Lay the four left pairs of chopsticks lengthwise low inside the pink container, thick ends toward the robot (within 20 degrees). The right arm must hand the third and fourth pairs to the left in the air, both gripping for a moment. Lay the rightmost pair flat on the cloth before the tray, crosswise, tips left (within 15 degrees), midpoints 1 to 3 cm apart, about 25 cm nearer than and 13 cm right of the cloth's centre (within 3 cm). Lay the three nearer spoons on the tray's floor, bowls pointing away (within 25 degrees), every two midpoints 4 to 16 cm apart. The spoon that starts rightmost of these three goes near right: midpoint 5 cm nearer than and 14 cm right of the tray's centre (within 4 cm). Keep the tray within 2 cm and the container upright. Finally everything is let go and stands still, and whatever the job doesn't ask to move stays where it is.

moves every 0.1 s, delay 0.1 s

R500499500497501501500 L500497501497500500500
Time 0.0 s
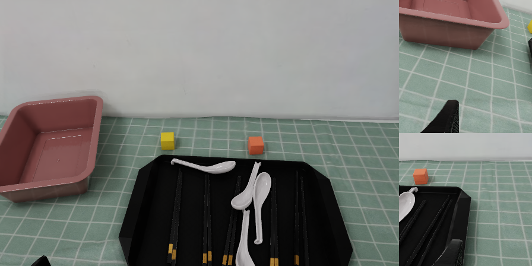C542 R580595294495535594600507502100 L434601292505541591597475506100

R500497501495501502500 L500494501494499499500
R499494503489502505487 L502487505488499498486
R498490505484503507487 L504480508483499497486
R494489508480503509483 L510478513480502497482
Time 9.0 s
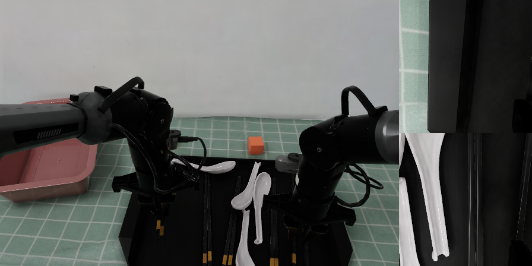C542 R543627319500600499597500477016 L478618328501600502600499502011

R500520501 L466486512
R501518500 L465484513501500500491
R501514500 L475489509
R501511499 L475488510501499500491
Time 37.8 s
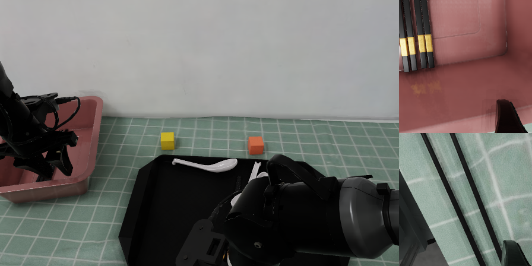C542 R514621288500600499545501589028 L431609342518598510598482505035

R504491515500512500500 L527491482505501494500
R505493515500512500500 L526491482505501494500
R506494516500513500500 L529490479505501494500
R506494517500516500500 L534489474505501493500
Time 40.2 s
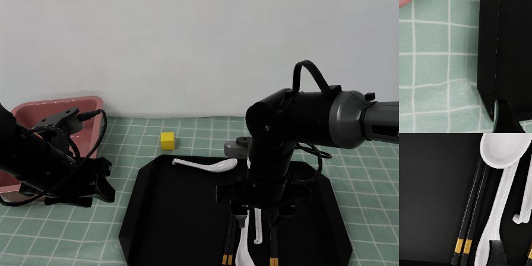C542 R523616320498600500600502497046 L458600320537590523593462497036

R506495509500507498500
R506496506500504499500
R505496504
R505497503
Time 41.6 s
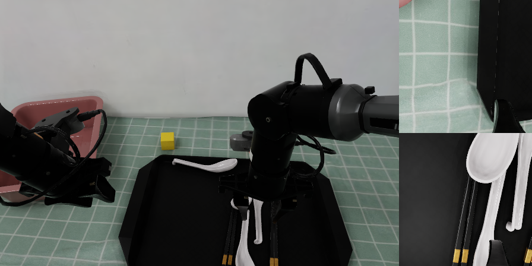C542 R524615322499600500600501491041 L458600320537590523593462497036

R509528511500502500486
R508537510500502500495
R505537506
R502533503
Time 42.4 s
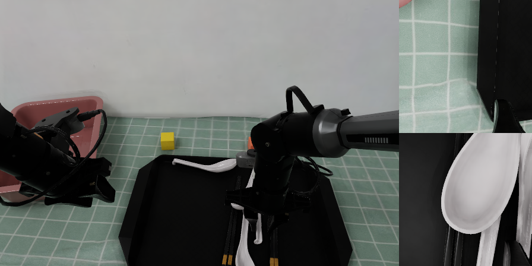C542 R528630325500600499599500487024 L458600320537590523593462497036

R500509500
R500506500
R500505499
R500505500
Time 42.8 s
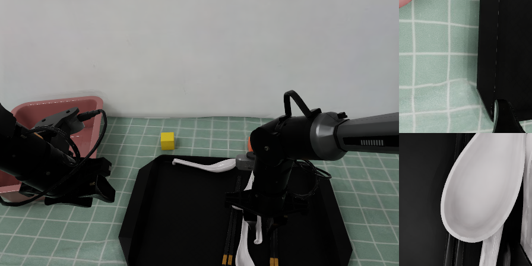C542 R527631326500600499599500487024 L458600320537590523593462497036

R500505500
R500504499
R500502499500499500476
R500501500500499500476
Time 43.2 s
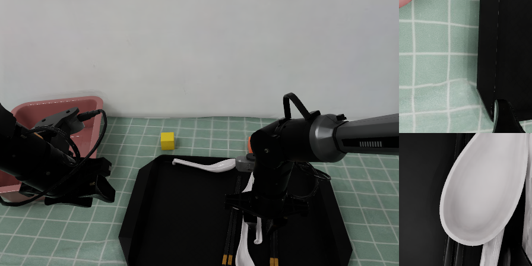C542 R528632325500600499599500488018 L458600320537590523593462497036

R500500500500500500489
R500500500500500500489
R500500500500500500489
R502497500
R504494499
R506481499
R507468499
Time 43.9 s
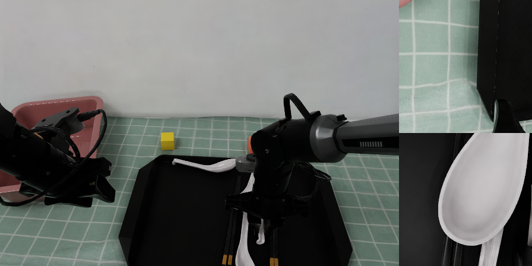C542 R528632325500600499599500488012 L458600320537590523593462497036

R505463499
R503464499
R501474500
R501484500
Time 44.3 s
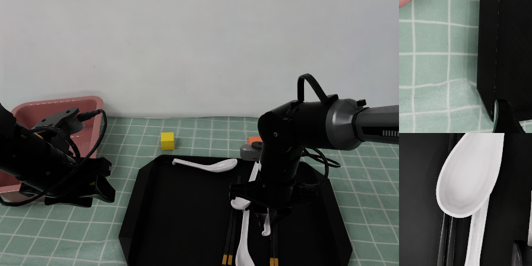C542 R529623325500600499599500488011 L458600320537590523593462497036

R500490501
R500492501
R500492501
R500492501
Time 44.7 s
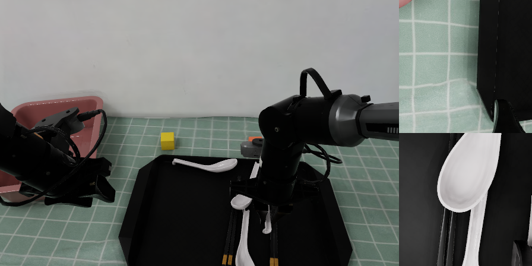C542 R529622325500600499599500488011 L458600320537590523593462497036

R500493501
R500496501
R500498500
hold
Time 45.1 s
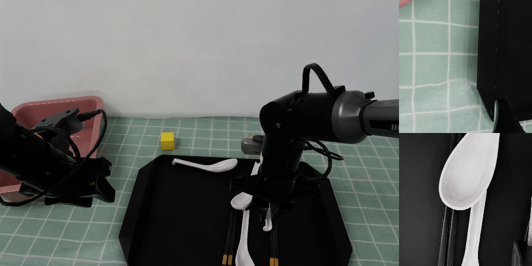C542 R529620325500600499599500488011 L458600320537590523593462497036

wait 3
R506503496500498500490
R511506492500496500490
R522511485500492500490
R528516481501490500490
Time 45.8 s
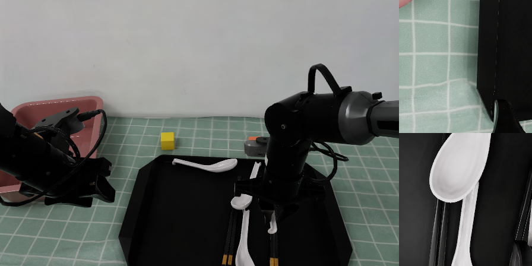C542 R532620323500600498600500491011 L458600320537590523593462497036

R527515483501490500490
R524515485501490500490
R521514487502491501490
R518513488502492501490
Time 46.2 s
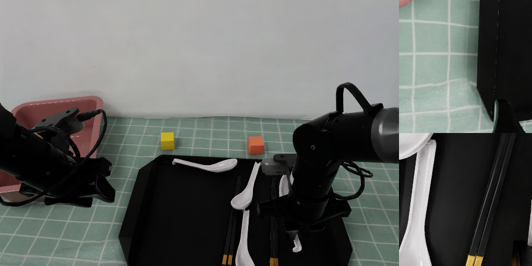C542 R541625317501600498600499502011 L458600320537590523593462497036

R515511491501493501490
R511509493501495501490
R509509495501496501490
R506509496501497501490
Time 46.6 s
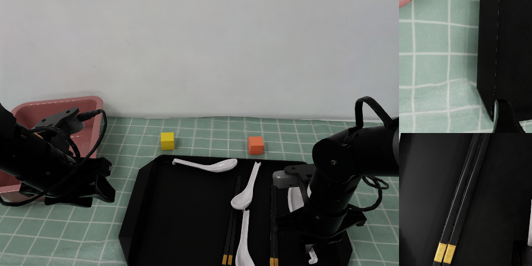C542 R547627313501600498600500510011 L458600320537590523593462497036

R505509496
R504508496501498501490
R504508497
R502508498
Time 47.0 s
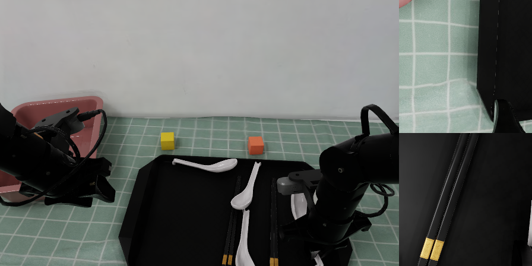C542 R549629312500600498599500513011 L458600320537590523593462497036

R501508499
R500507499
R500506499
R499505499500500500514
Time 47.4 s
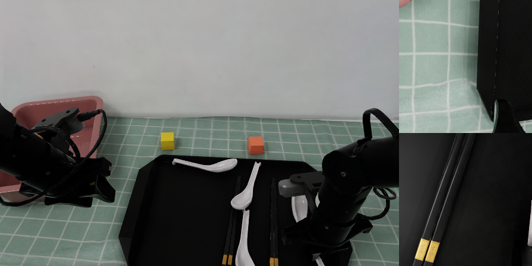C542 R549630312500600499599500514011 L458600320537590523593462497036

R499505499500500500513
R499505499500501500510
R500504498
R500503498
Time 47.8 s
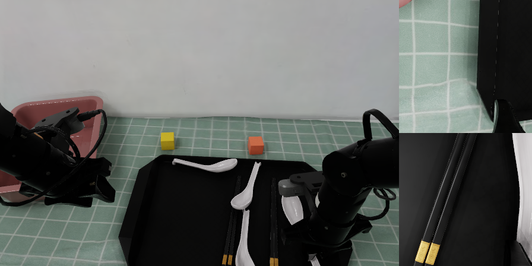C542 R549631312500600500599500514023 L458600320537590523593462497036

R500502498
hold
hold
hold
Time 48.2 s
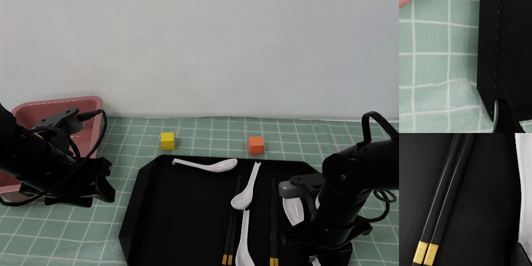C542 R550631312500600499599500513023 L458600320537590523593462497036

hold
R498493500
R496486500500501500500
R485475501500507500506
R475464503500513501506
R464461504500519501510
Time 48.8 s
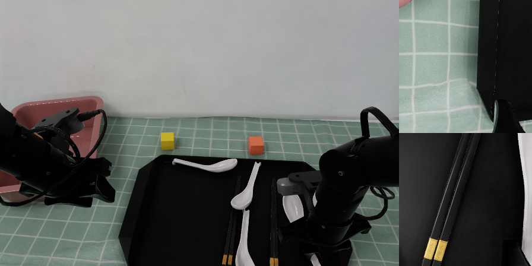C542 R547628312500600499600500509027 L458600320537590523593462497036

R458462504500522501508
R461468502500521500508
R468474501499518500500
R483486499499511499500
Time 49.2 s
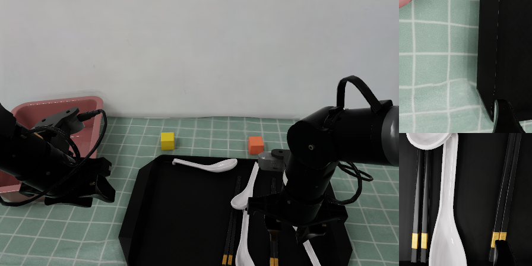C542 R533617314498600501599502486039 L458600320537590523593462497036

R494493499499505499500
R500496499
R501497500
R501497500
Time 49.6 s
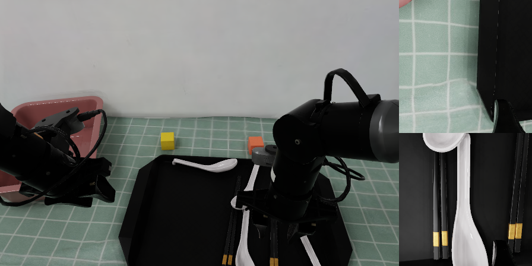C542 R530615313499600501598501479040 L458600320537590523593462497036

R501497500
R501497500
R501498500
hold
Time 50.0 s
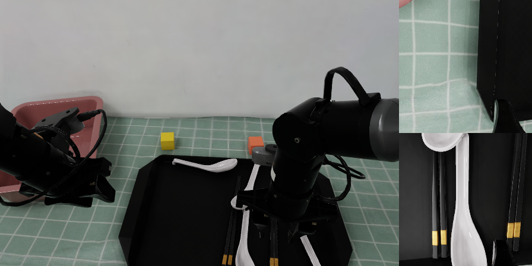C542 R530615313499600500598501479040 L458600320537590523593462497036

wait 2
R501504506
R503509511
R507520520500499500493
R509528527500498500493
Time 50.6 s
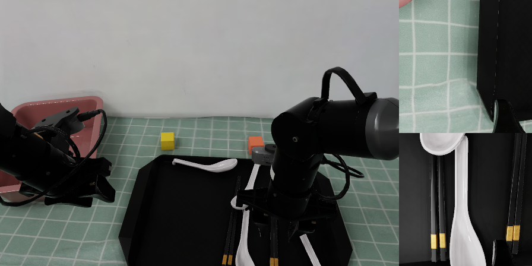C542 R531616314500600499598500479038 L458600320537590523593462497036

R508526527
R506529525
R505532524
R503530519
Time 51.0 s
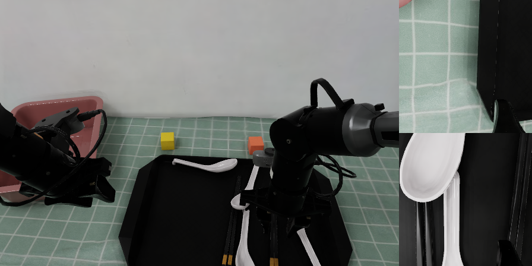C542 R534625321501600497598498481033 L458600320537590523593462497036

R502525513
R500516508
R500510505
R500506503
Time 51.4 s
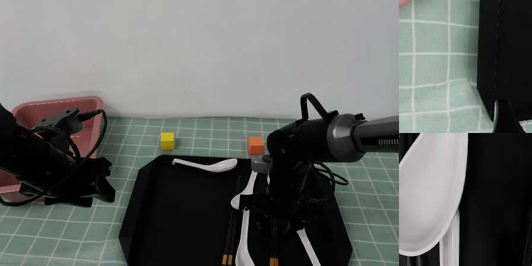C542 R534633325501600498598499481033 L458600320537590523593462497036

R501504502
R501504502
R501504502
R501504502
R501504502
R501504501501499500467
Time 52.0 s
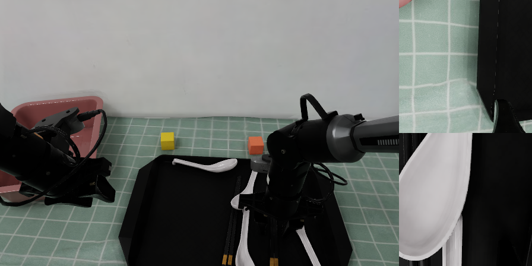C542 R534633325500600499598500481033 L458600320537590523593462497036

R502504500500499500467
R500504499500500500482
R499503498500500500491
R500503498500500500491
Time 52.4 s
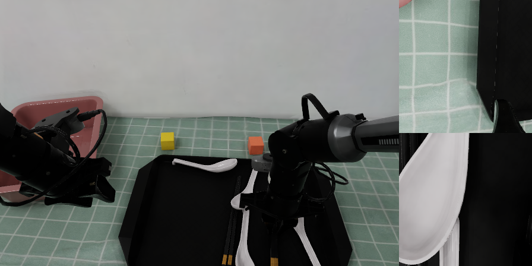C542 R534633326500600500598500482010 L458600320537590523593462497036

R500503498500500500491
R499497498
R499490498
R500479498
R500468497
R500464498
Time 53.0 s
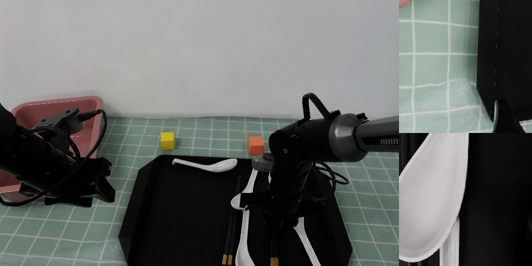C542 R535632326500600500598500482010 L458600320537590523593462497036

R499465499
R499475499
R499483499
R499487499
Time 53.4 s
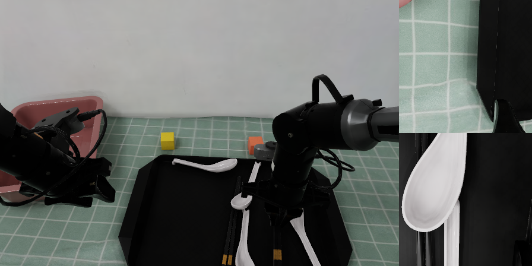C542 R535625326500600500598500482010 L458600320537590523593462497036

R499488499
R498489499
R498489500
R498491500
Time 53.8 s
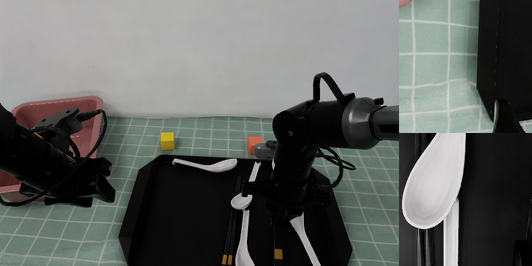C542 R535624326500600500598500482010 L458600320537590523593462497036

R499494500
R499497499
hold
hold
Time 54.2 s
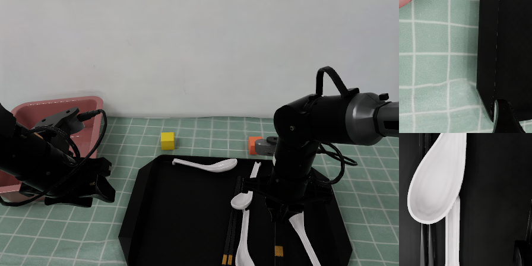C542 R535622326500600500598500482010 L458600320537590523593462497036

hold
R494498501500500503491 L507500499499501497500
R489496501500499506491 L513499498498501494500
R479491503501498512491 L527499496497502489500
R469487504502497517491 L538499494495503485500
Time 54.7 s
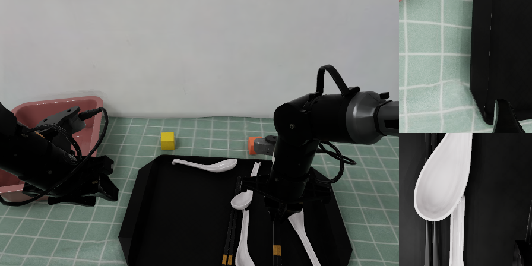C542 R533621326497600500598503482010 L460599320541588523591459497036

R473488504502497515491 L534501494495503487500
R471487507503497516491 L535501494495504486500
R468486508504498518491 L539501494494504484500
R471487509504498517491 L536500494495504485500
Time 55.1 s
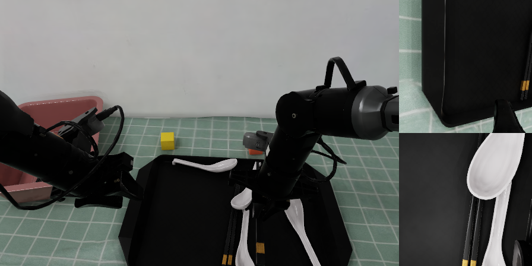C542 R524617325481598499597519487010 L472599319555582518583445497036

R467485510504498519491 L535500494495503485500
R463482511504498521491 L533500494495503486500
R471486510504498517491 L524501495496503490500
R470485510504498518491 L513501497498502494500
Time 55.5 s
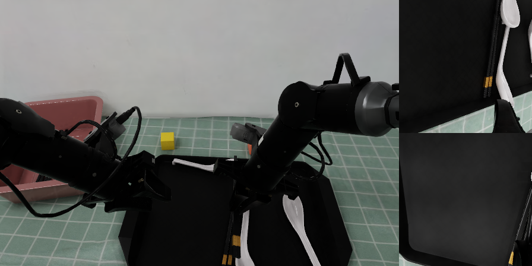C542 R513612326461592500592538490010 L483598318568572513573432498036

R470486510504499518491 L505502499
R473488510503499516491 L502503499
R475490510503500514491 L502503499
R479493510502500512491 L501503499
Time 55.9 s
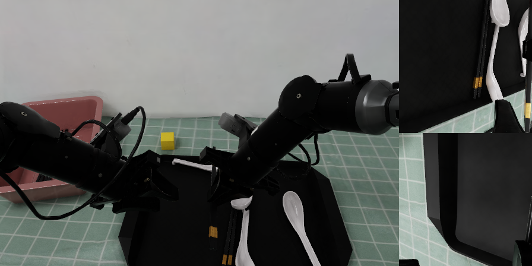C542 R503607327445583500583555494010 L485598318570570513571429498036

R482495509502500510491 L501503499
R485497509502500509491 L501502499
R488498508502501507491
R492500508502501506491
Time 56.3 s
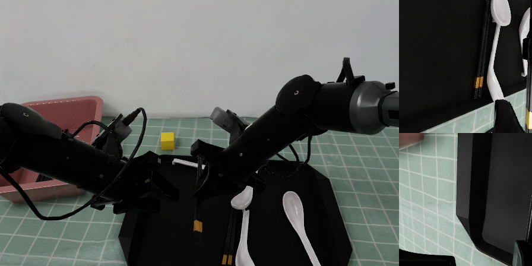C542 R497605328436577500577564496010 L485598318570570512571429498036

R493500507501501505491
R493501507501501505491
R493501507501501504491
R493500507501501504491
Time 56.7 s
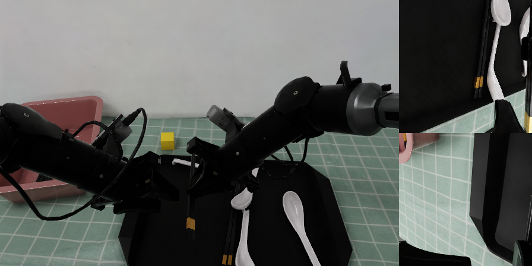C542 R495603328431573500573569497010 L485599318570570512571429498036

R495501507501502503491
R497503506
R499504505
R500505505
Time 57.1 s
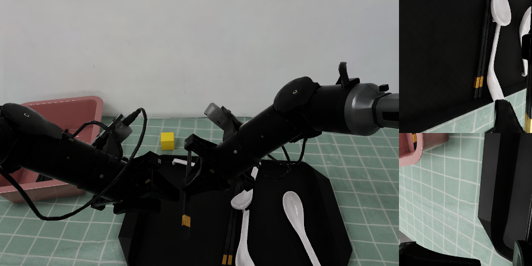C542 R493602329429571500571571498010 L485599318570570512571429498036

R500505505
R500505505
R500504504
R501503502
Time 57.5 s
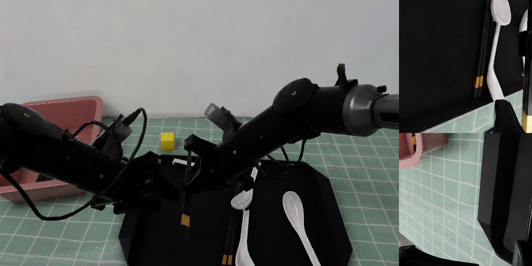C542 R493603329429570501570571497010 L485598318570570512571429498036

hold
hold
hold
hold
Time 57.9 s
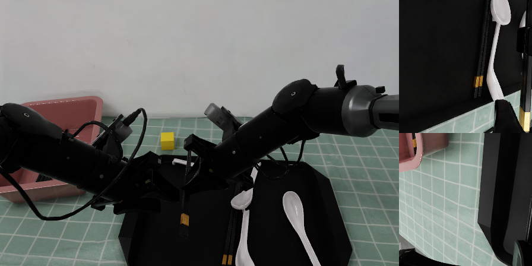C542 R493603330429570502570571497010 L485598318571570512571429498036

L503502500
L507505501
L512508502
L513510504
L512510505
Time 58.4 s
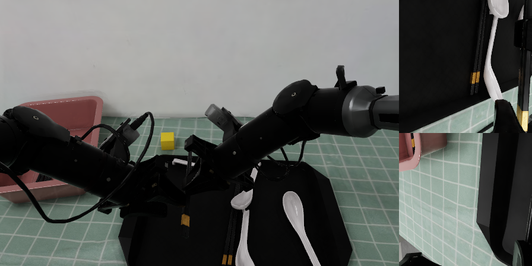C542 R493604330429570502570571497010 L489600316571569509570428498036

L509509507
L505506506
L503504506502498501492
L504504505501498501492
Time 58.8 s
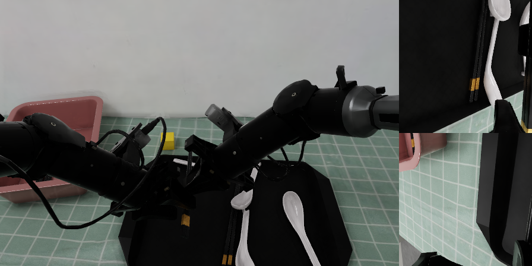C542 R493604330429570502570571497010 L492602317571570510570429498034

L505505505
L506506506
L505505507
L503503507
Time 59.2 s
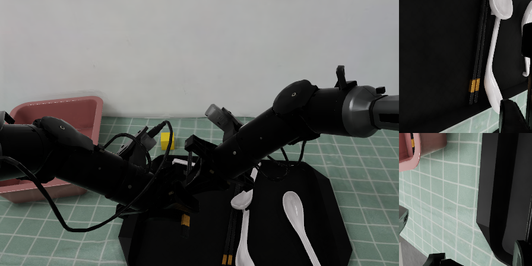C542 R493604330429570502570571497010 L494604317571570509570429498029

L501500506503498501500
L499499506503499501472
L499499506503499500472
L499499506502499500487
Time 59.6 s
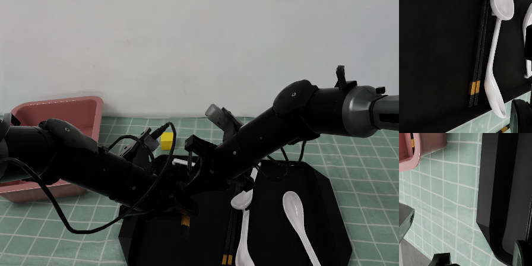C542 R493604330429570502570571497010 L495605317571570509571429499009

L499498505
L499498505
L499498504
L499498504
L499498504
L499498503
L500498502
L500498502
L500498502
L500498502
L500498501
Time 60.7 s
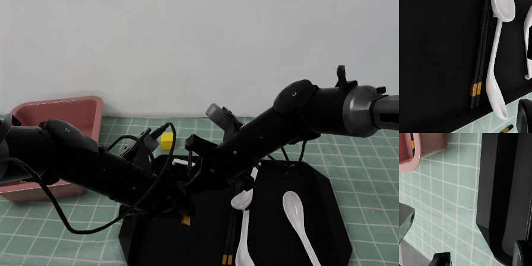C542 R493604330429570502570571497010 L494605317571570510571429498005

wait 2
R500500500500500500517
R500500500500500500517
R500500500500500500512
L500502498
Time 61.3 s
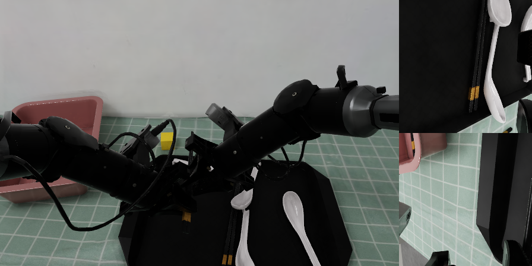C542 R493604330429570502570571497025 L495604319571570511571429497005

L500502497
L500502497
R505495500 L500502497
R511489500500499500500 L499502497
R518485500501495499500 L491502502499499502497
R524481501503491498500 L484502506499499504497
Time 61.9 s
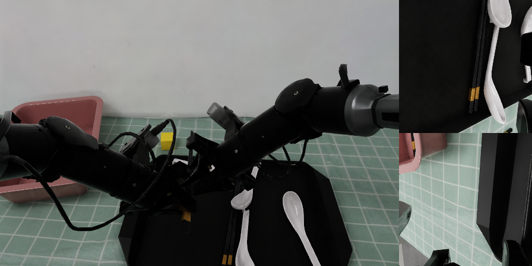C542 R494603330429570502570571496025 L494604319571570511571429497005

R520486503506487496500 L473503512499499506497
R515491504508485496500 L465502515500499508497
R511495504508484496500 L462501516500500508497
R509500504507484496500 L461502516499500509497
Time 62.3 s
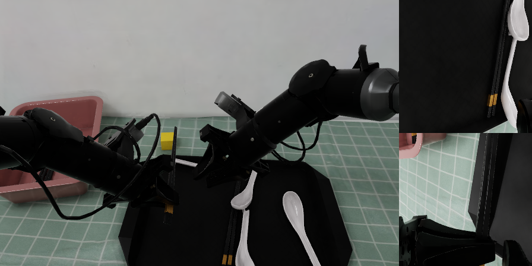C542 R500599331431572497572569508025 L485605323566574514575434499005

R509503504506484496500 L461503516498500509497
R509504505506484495500 L460505517498500509497
R508503504505487496500 L470506512497501507497
R508502504506488496505 L469506512497501507497
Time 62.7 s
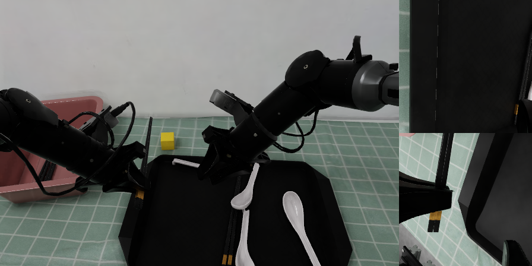C542 R501600332435575490572566524025 L473604330559579516580441500005

R509502504506487496505 L466506513497500508497
R509503505507486496500 L462506515497500509497
R508503505506489497500 L469506512497500508497
R508503505507489497500 L468506512497500508497
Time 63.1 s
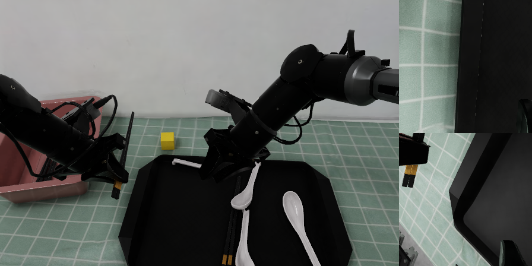C542 R503601333439578486570562537030 L462605335552584517585447501005

R509503505508488496500 L465506513497499508497
R510502506509487496500 L461506516498499509497
R509502505508490496500 L468506512498499507497
R508502505508490496500 L468506512497500507497
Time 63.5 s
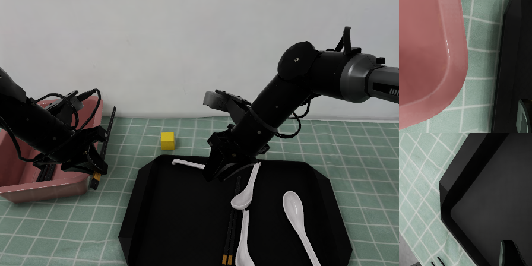C542 R504602334443581485567556549030 L451605341544588517589455502005

R508503505509489496500 L465506513497500508497
R508503506510487496500 L460506516497499509497
R506502504508489497500 L468506512497499507497
R506502504508489497500 L468506512497499507497
